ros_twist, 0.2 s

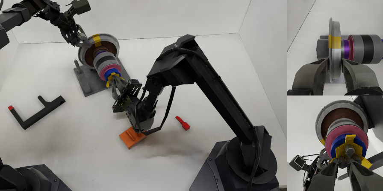R 363 33 123, 95 32 0, -18 52 -83, 11. L 516 125 181, 14 -47 -87, -95 -30 1, 23. Camera -119 -3 715, 56 -8 -83, -15 -99 -1

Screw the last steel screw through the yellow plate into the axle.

right_twist: {linear: {x: -0.002, y: -0.001, z: -0.002}, angular: {x: 1.62, y: 0.56, z: 0.01}}
right_gripper: {position: 0.000}
left_twist: {linear: {x: 0.000, y: 0.000, z: 0.000}, angular: {x: 0.00, y: 0.00, z: 0.00}}
left_gripper: {position: 0.001}
